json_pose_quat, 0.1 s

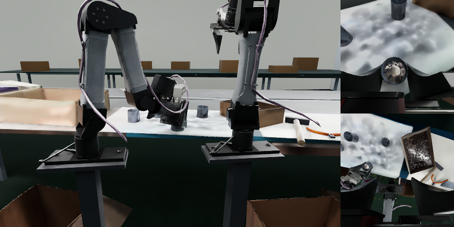R 269 -271 307, 47 1 -88, 3 -100 0, 87. L 220 -68 23, 72 -58 -38, -63 -78 0, 54. Camera -565 52 286, 96 -10 -27, -11 -99 0
{"right": {"position": [0.269, -0.271, 0.307], "rotation": [0.004, -0.970, -0.014, -0.242], "gripper": 0.087}, "left": {"position": [0.220, -0.068, 0.023], "rotation": [0.184, 0.783, -0.277, 0.525], "gripper": 0.054}}

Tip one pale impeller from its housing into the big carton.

{"left": {"position": [0.250, -0.068, 0.031], "rotation": [0.184, 0.783, -0.277, 0.526], "gripper": 0.044}}
